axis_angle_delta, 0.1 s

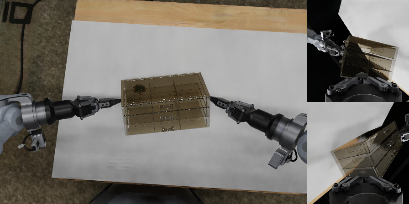R 402 -151 122, 44 83 -34, -35 51 79, 0. L 378 94 119, 27 -95 -16, 48 27 -84, 0. Camera 158 -14 1013, 24 2 -97, 6 -100 0

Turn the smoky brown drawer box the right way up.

right position: -4.0 3.3 0.3; rotation: 0.04 -0.64 0.76 9.6
left position: -1.3 -1.0 0.4; rotation: 0.12 -0.84 -0.53 7.8
